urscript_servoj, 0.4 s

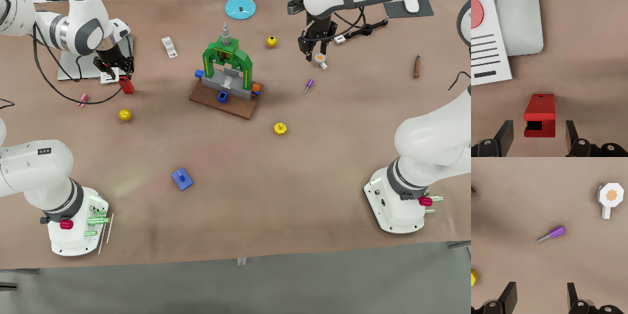R joints -13 8 42 -122 -7 116 4, 439 -302 196, -18 -13 -98, 45 -89 3, 55. L joints 11 12 -26 -138 11 147 -19, 477 403 93, -1 0 -100, -7 -100 0, 56. Camera -315 14 1057, 41 -2 -91, -6 -100 -1
servoj([-0.2324, 0.1397, 0.7307, -2.1362, -0.1222, 2.0226, 0.0743]) # right
rq_move(96) # right
servoj([0.1968, 0.2021, -0.4501, -2.4003, 0.1902, 2.5615, -0.3373]) # left
rq_move(93) # left

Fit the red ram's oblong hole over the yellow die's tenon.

servoj([-0.2327, 0.1396, 0.7308, -2.1363, -0.1219, 2.0226, 0.0733]) # right
rq_move(99) # right
servoj([0.1730, 0.2768, -0.4124, -2.3998, 0.2655, 2.6325, -0.3909]) # left
